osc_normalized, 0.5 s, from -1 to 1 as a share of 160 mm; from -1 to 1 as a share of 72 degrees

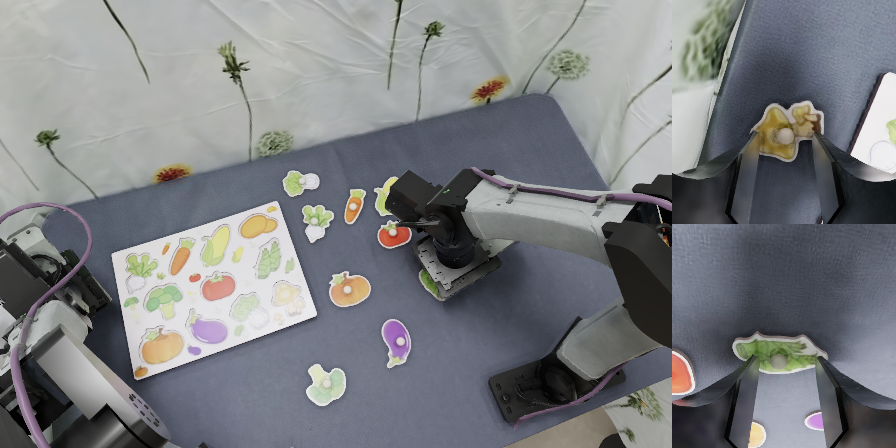R 207 -143 20, 1 -25 -97, -99 -16 3, 47. L 347 422 23, 59 21 -78, 34 -94 0, 43. Camera -13 106 822, 41 -13 -90, -31 -95 0

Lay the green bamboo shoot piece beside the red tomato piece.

[-0.003, 0.000, 0.000, 0.002, 0.000, 0.000, -0.09, 0.000, 0.000, 0.000, 0.000, 0.000, 0.000, -0.01]
